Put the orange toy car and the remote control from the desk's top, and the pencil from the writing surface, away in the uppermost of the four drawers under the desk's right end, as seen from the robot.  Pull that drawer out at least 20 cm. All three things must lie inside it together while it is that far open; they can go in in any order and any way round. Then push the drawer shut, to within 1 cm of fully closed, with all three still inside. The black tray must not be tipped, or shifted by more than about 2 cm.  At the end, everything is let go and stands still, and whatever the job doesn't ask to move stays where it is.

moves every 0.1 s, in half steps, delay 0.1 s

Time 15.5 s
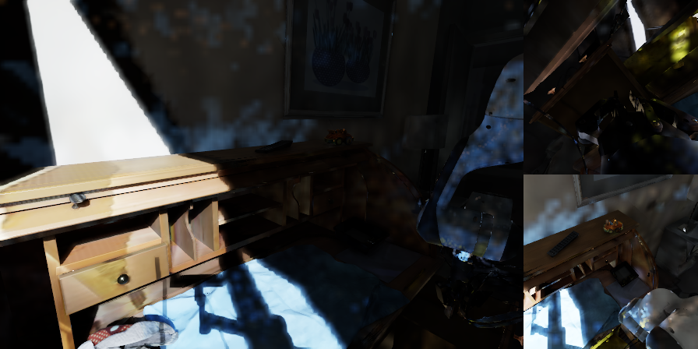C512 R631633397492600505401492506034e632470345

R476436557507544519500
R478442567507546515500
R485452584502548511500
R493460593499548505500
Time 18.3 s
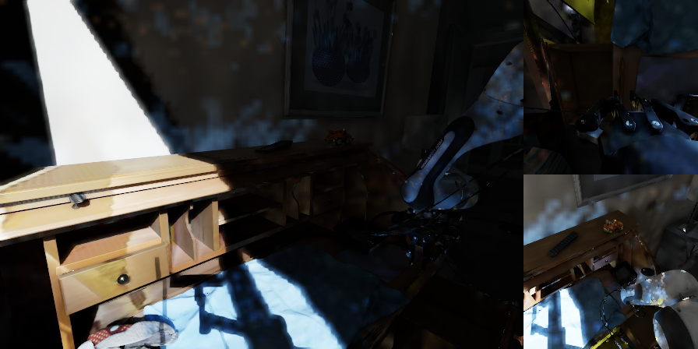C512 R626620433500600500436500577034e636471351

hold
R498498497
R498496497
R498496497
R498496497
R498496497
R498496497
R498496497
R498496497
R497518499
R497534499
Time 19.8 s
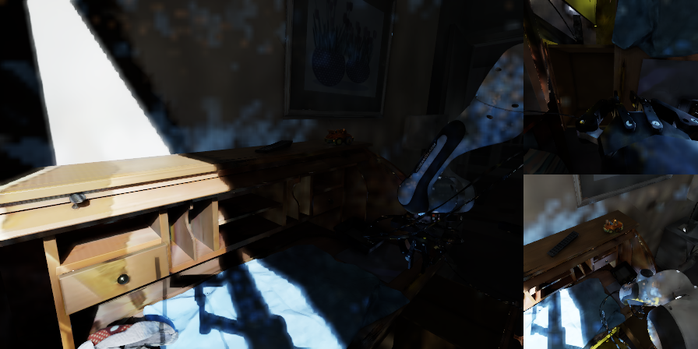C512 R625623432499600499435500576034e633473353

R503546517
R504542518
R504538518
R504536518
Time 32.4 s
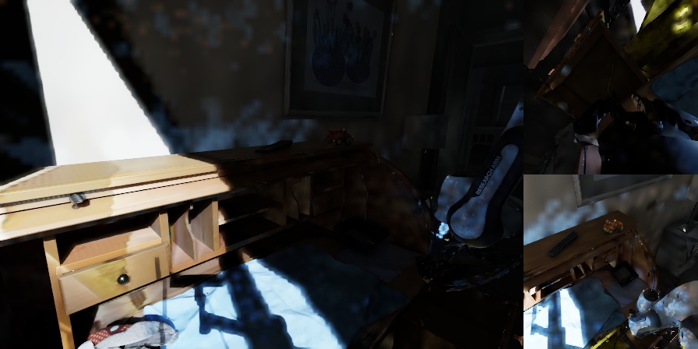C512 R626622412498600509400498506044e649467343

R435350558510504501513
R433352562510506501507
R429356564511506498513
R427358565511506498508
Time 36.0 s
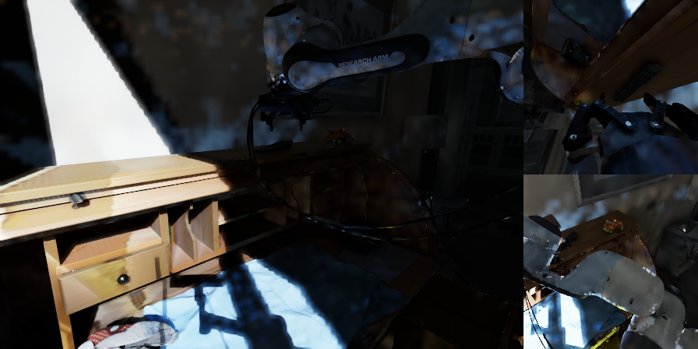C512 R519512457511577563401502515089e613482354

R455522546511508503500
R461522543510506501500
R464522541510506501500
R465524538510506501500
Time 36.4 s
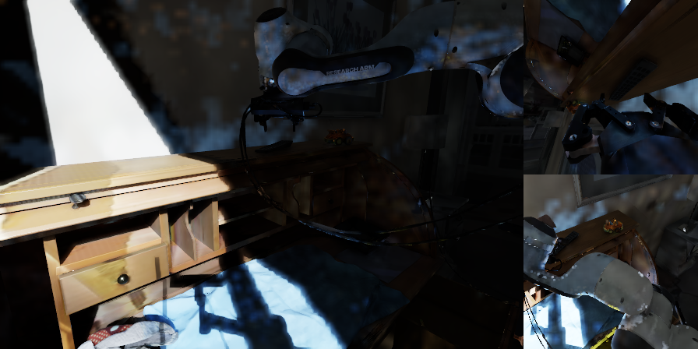C512 R515512459511575565401501516089e608487356

R466524537510506501500
R471524537509506499500
R477524535507506500500
R483524534507506500500
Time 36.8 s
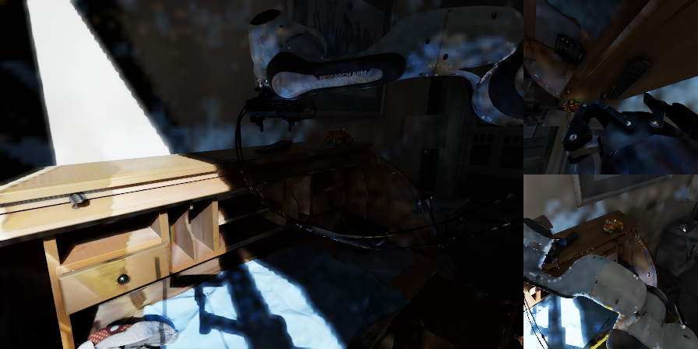C512 R512512460512574566401501516089e605490357

R486522532507504500500
R489522532507504500500
R490522530506504499500
R489522528504504500500
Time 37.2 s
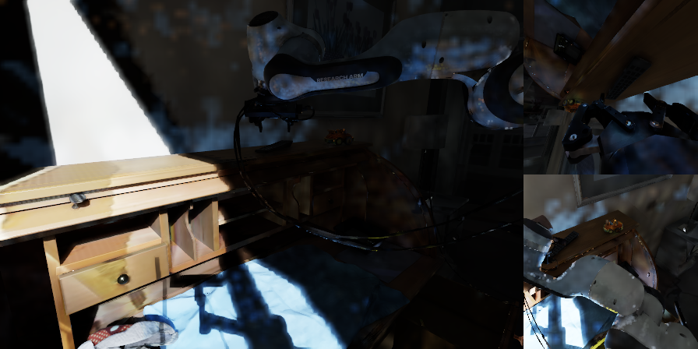C512 R511513461512573567401501517089e604492358

R489520521
R491512512
R495502503
R499494498
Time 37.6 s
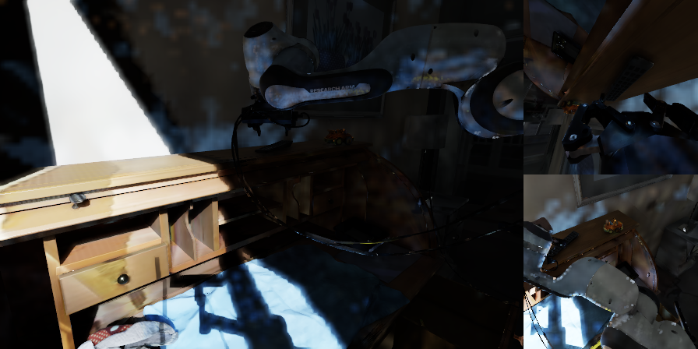C512 R510516464513572568402501519089e601496359

R502492496
R507496496
R507500496
R507502496
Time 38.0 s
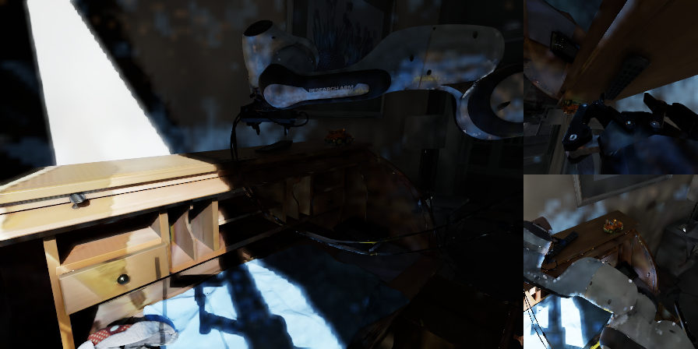C512 R509515465513572569402500519089e601496359

R505502497
R505502497
R505502497
R503502498
R507520507
R508534516
R506542522
R504532521
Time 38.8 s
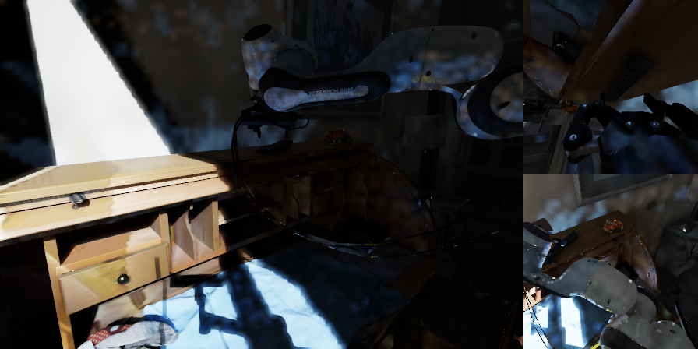C512 R510518465515572568402502519089e601496360

R502526522
R498520520501498506500
R498518520501498506500
R497516518501498506500
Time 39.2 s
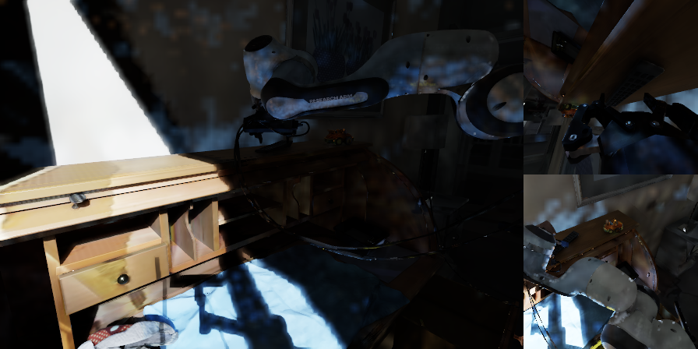C512 R511523468515572568402503519089e602496361

R496512516
R495512515
R495512515
R493514516
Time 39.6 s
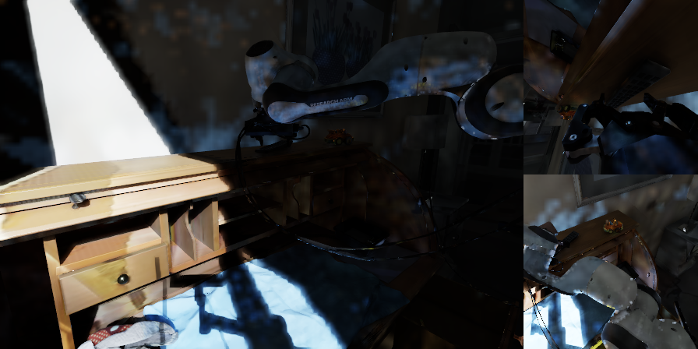C512 R512525470515572568402503519089e602496362

R494510513
R493506511501498506500
R491504508501498506500
R490502506501498506500
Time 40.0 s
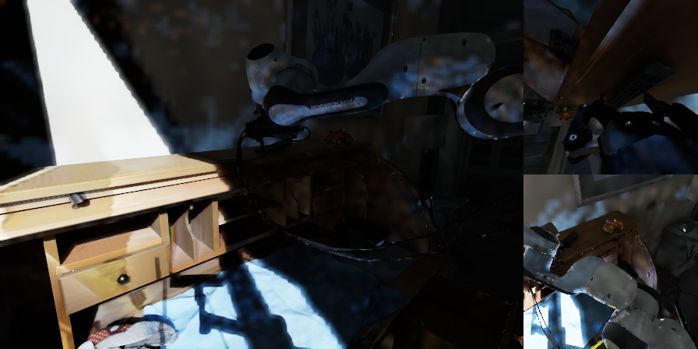C512 R512526471515572568402503519089e603496362

R490502506
R490502506
R493502504
R497502502
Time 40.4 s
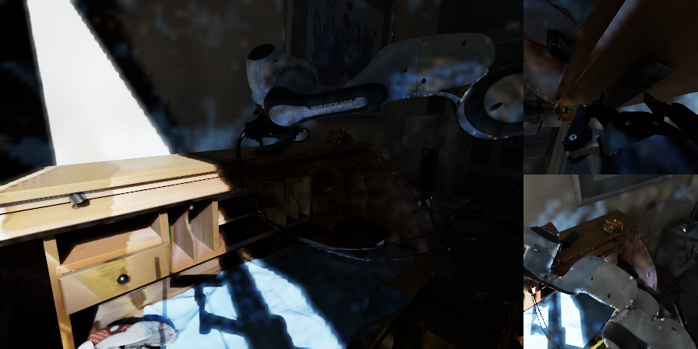C512 R512526471514572568402501518089e603496362

hold
hold
hold
hold
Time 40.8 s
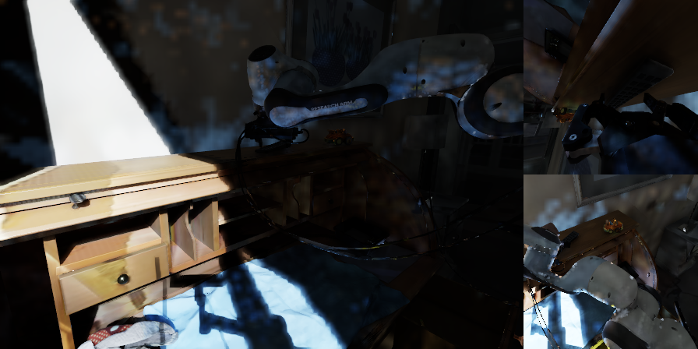C512 R511526472513572568402500518089e603496362

hold
hold
hold
R499502498500500500460
R500502500500500500460
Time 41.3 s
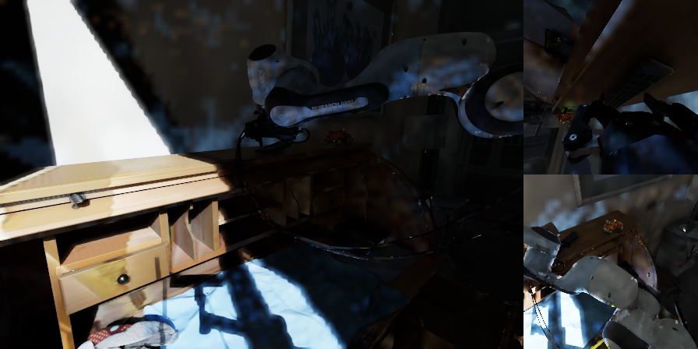C512 R511526472513572568402500518087e603496362

R500500500500500500460
R498500501500500500460
R500500500500500500460
R500500500500500500468
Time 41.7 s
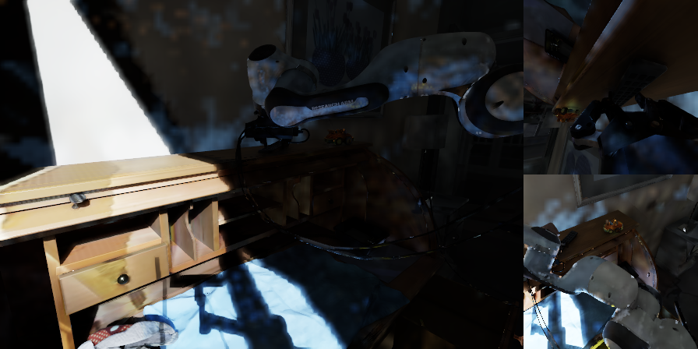C512 R511526472513572568402500518057e603496362

R500502500500500500469
R500502500500500500469
R500502500500500500469
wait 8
R518474480498502501490
R539448460497504502490
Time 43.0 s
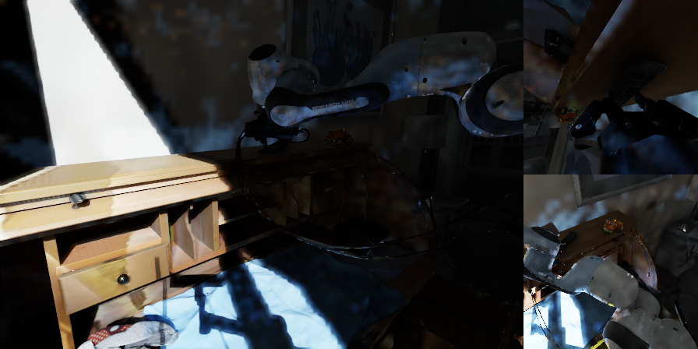C512 R511526471513572568402500518056e604494361

R559438443495508503490
R577434434493510504470
R590440429492510502470
R578456443494508501470
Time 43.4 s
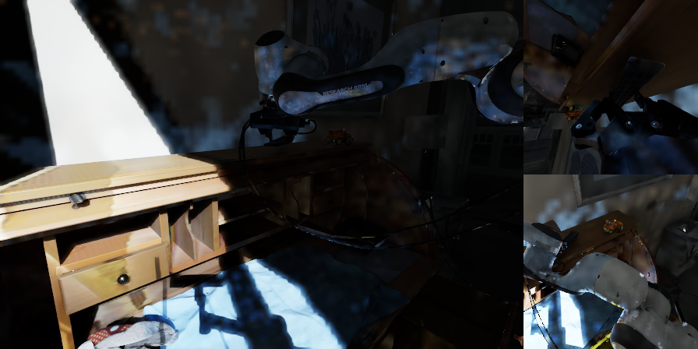C512 R517520466512574567402498521055e609488358

R581468444494508501490
R582476443494510501490
R587478440492510502490
R572478454495508503490
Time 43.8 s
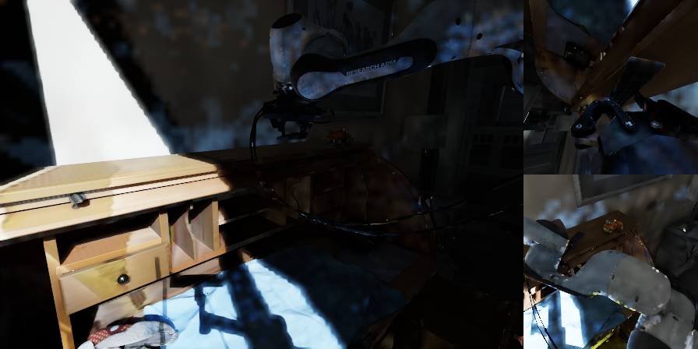C512 R527516458514576563403497524055e619478352

R576480451494508506490
R580484451493510507490
R585488448493510507490
R568486461495506508490
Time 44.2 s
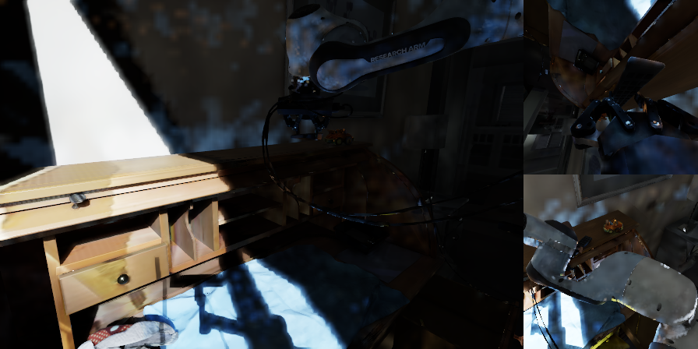C512 R539515449516580558405498530055e628471344

R567494464495506510490
R570504465493508511490
R576514463491508512490
R562506474495506510490
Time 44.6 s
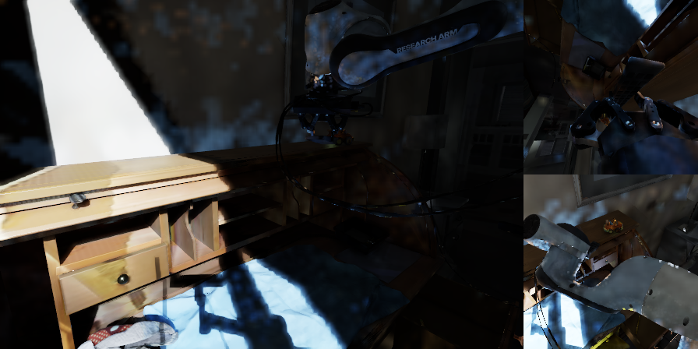C512 R548518443516582554406497533055e636468338

R560514480494506513490
R560524482492508514490
R562536483491508515490
R549524491494506513490
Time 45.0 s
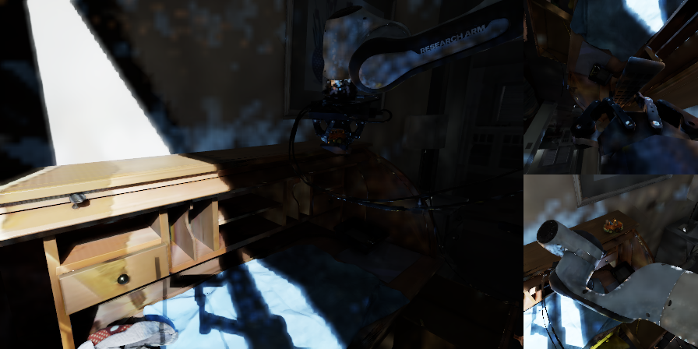C512 R557524438515586549407495537055e643465332

R545528494494506513490
R542534496492506514490
R545544496492506517490
R533528501495504515490
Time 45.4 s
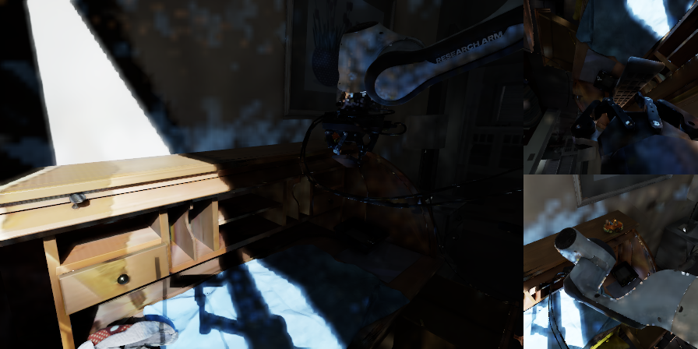C512 R567535435513589543409493541055e648464328

R536530501494504513490
R537530499494506513490
R539538499492506514490
R531524505494504513490
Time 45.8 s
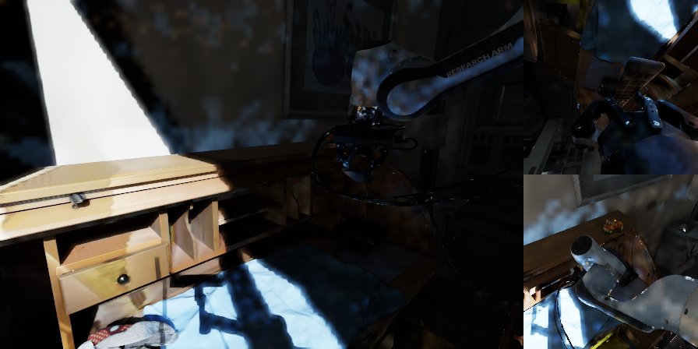C512 R574545433511592538411492545055e651464325

R533526504495504515490
R534526503495504515490
R542534500493504516490
R533520504496502512490
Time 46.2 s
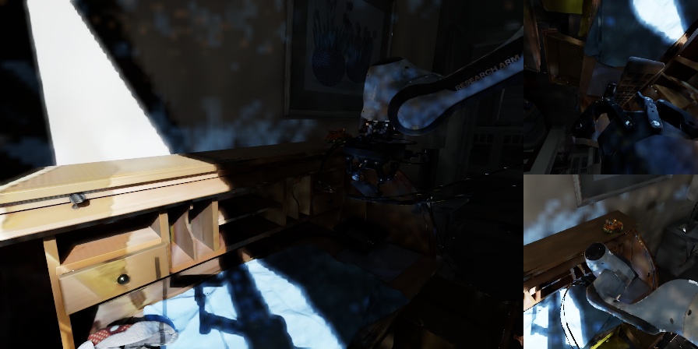C512 R580554431509594533414490549055e653464324

R535520504496502512490
R538520500496502512490
R544526499494502513490
R535514504496502512490
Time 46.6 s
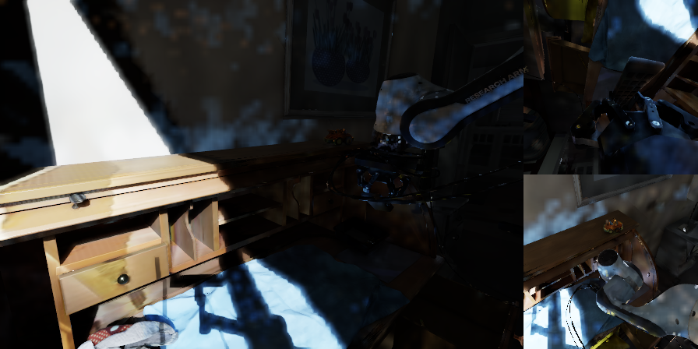C512 R587563428506596528416490554055e656464322

R537514503497502511490
R539516502497502511490
R544524499496504512490
R534512505497502511490
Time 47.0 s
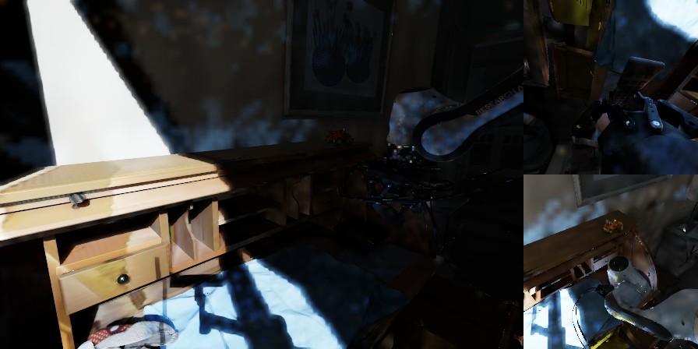C512 R596573424504597523419490558055e659464320

R535514504497502511490
R537516503498502513490
R545524501498504513490
R535512507499502510490
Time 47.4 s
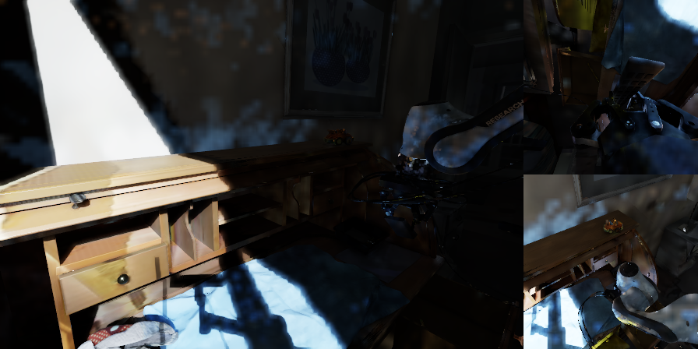C512 R604582420502598519422489562055e661464319

R537516508499502510490
R536518509499502510490
R542528507499504510490
R533516512501502509490
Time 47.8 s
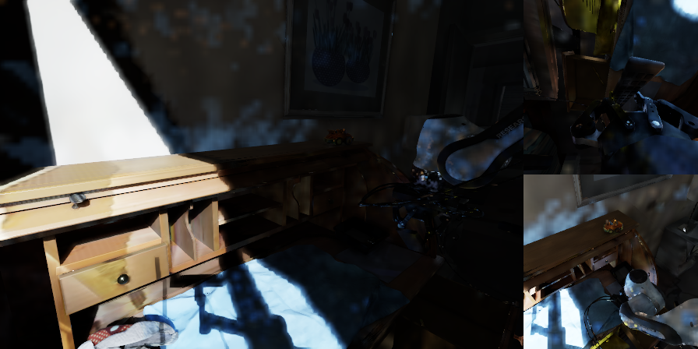C512 R610589416500599516424490564055e662464319

R534520514501502509490
R534524514501502509490
R542534514499504510490
R534524521500502507490
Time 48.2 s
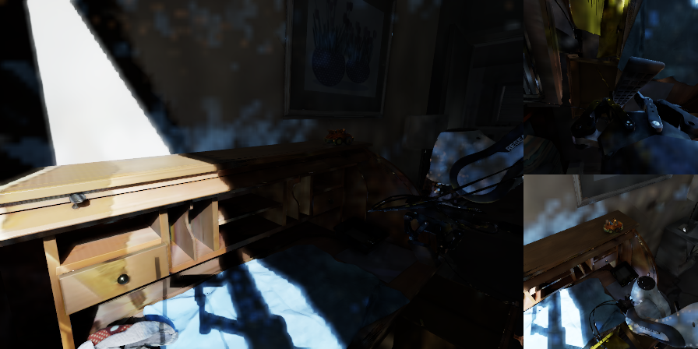C512 R617597412498599514427489567055e663464319

R534532526500504504490
R536538528502504503490
R542550526502504503490
R536540532
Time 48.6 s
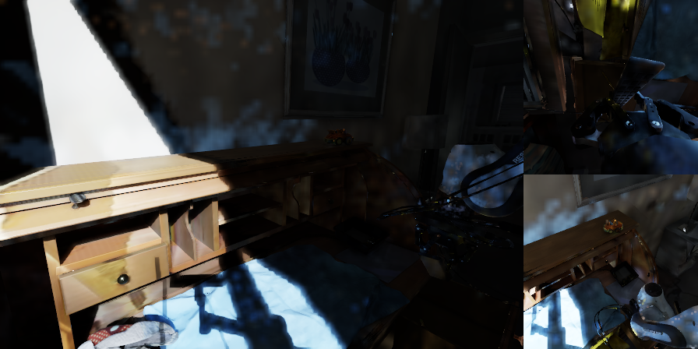C512 R623605408496599512430489570055e663464321

R538544535500502500490
R540550539501504497490
R547560539
R540548543502502496490
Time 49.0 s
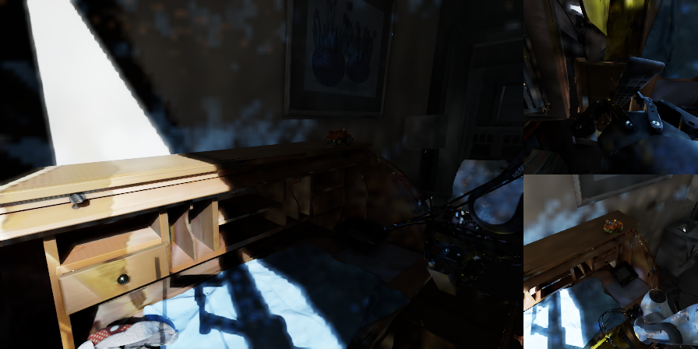C512 R629615405496599510433490573055e659464329

R544554546501502495490
R546558549502502492490
R552568550503502489490
R543556551503500489490
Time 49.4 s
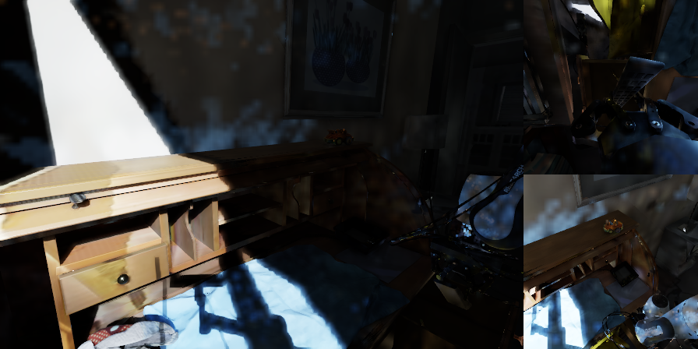C512 R634623403497600508435492575055e654465338

R546564552503500486490
R548568560505500485490
R554576565506500482490
R546564568506500482490
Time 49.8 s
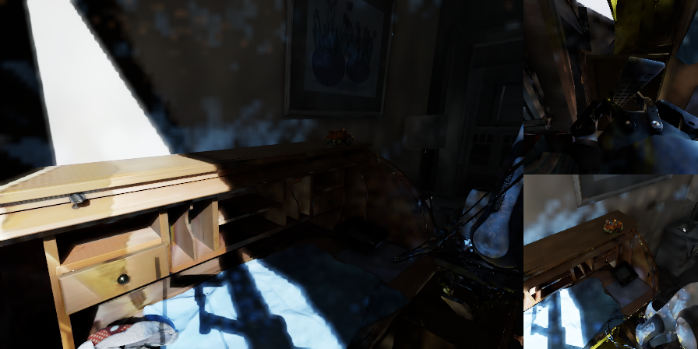C512 R640633401502600508437495577055e647469350

R546572572506498480490
R547578577508498479490
R548586579507500477490
R539574575506500480490
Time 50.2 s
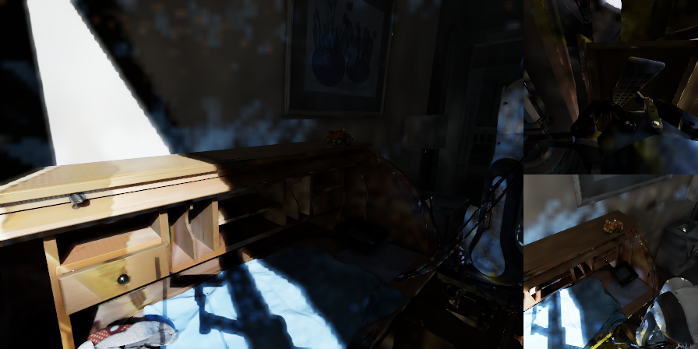C512 R646642402509599508438499578055e638476362

R538580578508498479490
R538584582511498479490
R538588582513498478490
R531574577510496482490
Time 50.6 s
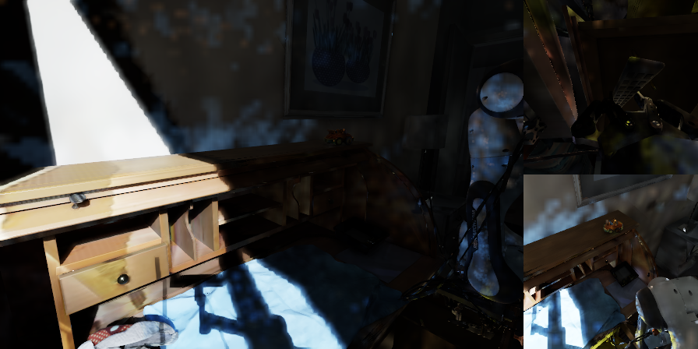C512 R652652404517598509440503580055e629487373

R527570575508496483490
R522562575509496485490
R518556576511496487490
R514552573509496488490
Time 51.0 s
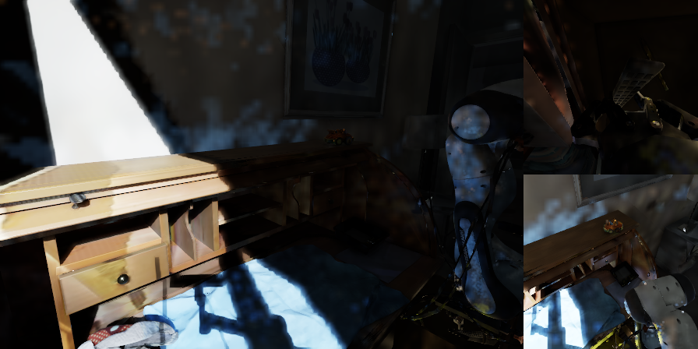C512 R657662406523597510441506581054e622499381

R510546571509494488490
R506536567508494490490
R505532565507494493490
R504530563507494493490
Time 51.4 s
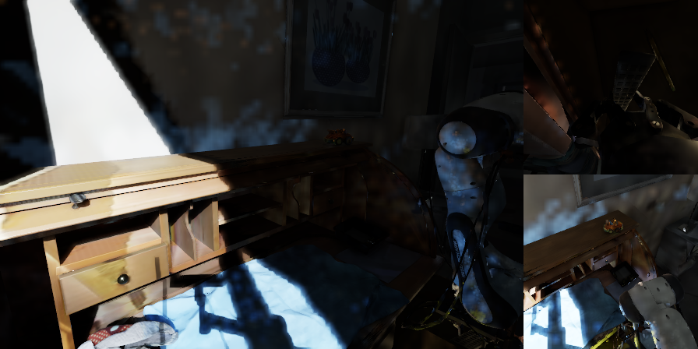C512 R658666407527596510442507581053e618505383

R505530565507494493490
R505530565507494493490
R505532562507494493490
R502528562507494493490
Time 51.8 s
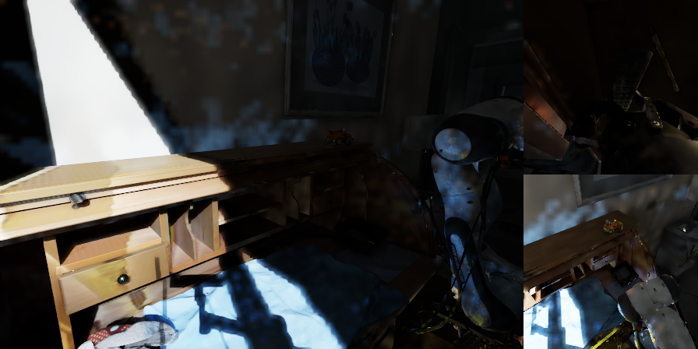C512 R659668408528596511442508581053e617507384

R500524558507494493490
R497520556507492496490
R496516554507492496516
R496514554505492497516
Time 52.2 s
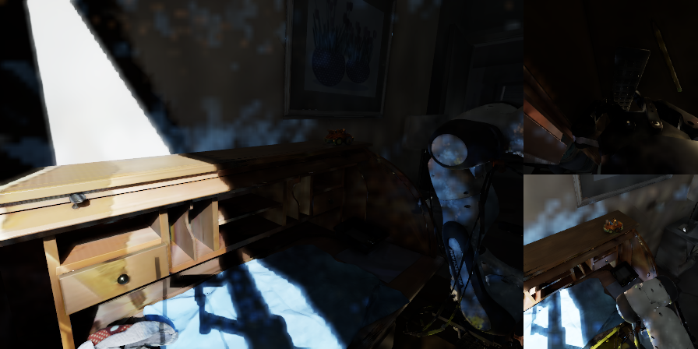C512 R660669409529595511442508581052e616510385

R496514554505494497516
R496512551505494497509
R497508542503494498500
R498504524
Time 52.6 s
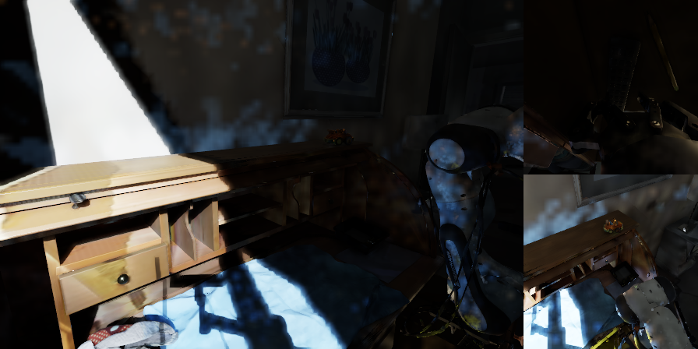C512 R660671413529595514441506580068e615512385

R499500510
hold
R501496497
R500496496
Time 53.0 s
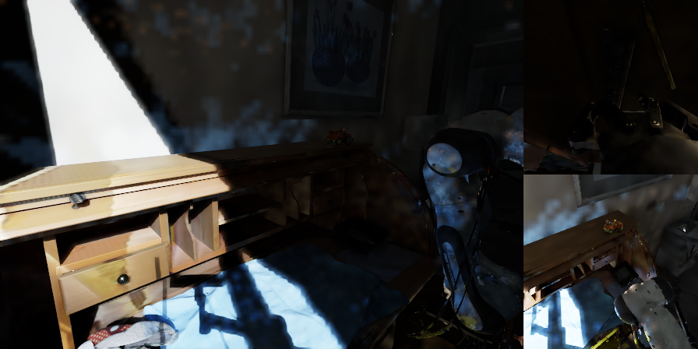C512 R659672416529594515440506580068e614513386

R500496496
R498496497
R498496497
R499496498
R497496499
R497496499
R497496499
R497496499
R499496498
R499496498
